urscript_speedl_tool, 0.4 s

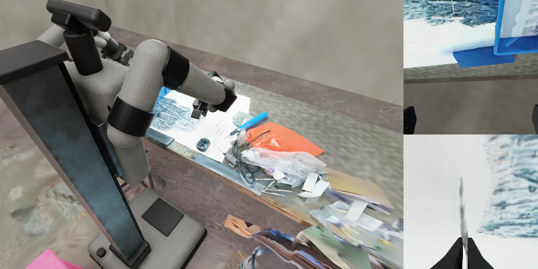R 18 716 906, 8 99 15, -91 1 41, 4. L -317 413 884, 32 82 48, -82 -2 58, 89. Camera 775, 0 69 72, 100 0 0

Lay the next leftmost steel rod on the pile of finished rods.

speedl(in_tool([0.005, 0.049, -0.004, 0.01, -0.01, 0.02]), a=5) # right
rq_move(255) # right
speedl(in_tool([0.000, 0.000, 0.000, 0.00, 0.00, 0.00]), a=5) # left
rq_move(3) # left
